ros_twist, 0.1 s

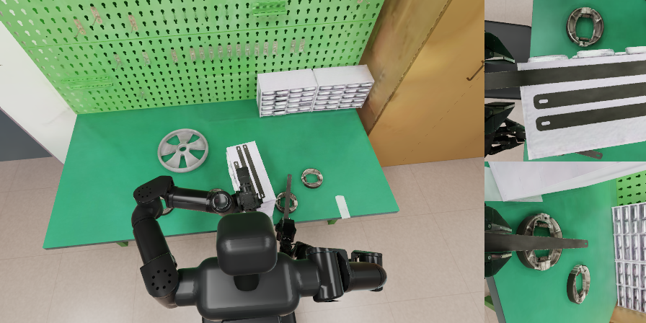R 330 -213 44, 85 -19 -50, -22 -98 0, 23. L 336 -38 254, 24 -7 -97, 11 -99 10, 46. Camera -119 5 1371, 52 -2 -85, -6 -100 -2

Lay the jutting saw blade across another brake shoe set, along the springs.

right_twist: {linear: {x: 0.006, y: 0.005, z: 0.004}, angular: {x: 0.00, y: -0.02, z: 0.03}}
right_gripper: {position: 0.000}
left_twist: {linear: {x: -0.005, y: 0.002, z: 0.005}, angular: {x: 0.01, y: 0.00, z: 0.03}}
left_gripper: {position: 0.046}
